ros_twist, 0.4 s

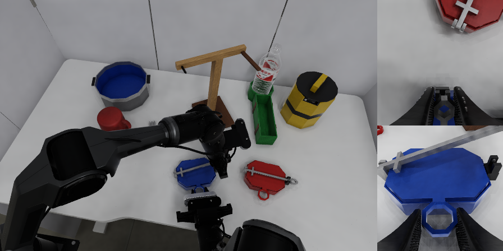R 224 -43 28, 82 27 -50, 31 -95 1, 31. L 311 -90 83, 7 -25 -97, -94 -34 2, 17. Camera 20 -46 716, 52 9 -85, 17 -98 0

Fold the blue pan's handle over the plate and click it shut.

right_twist: {linear: {x: -0.003, y: 0.005, z: 0.000}, angular: {x: 0.01, y: 0.00, z: 0.00}}
right_gripper: {position: 0.000}
left_twist: {linear: {x: 0.007, y: -0.019, z: -0.079}, angular: {x: 0.10, y: 0.04, z: -0.01}}
left_gripper: {position: 0.013}
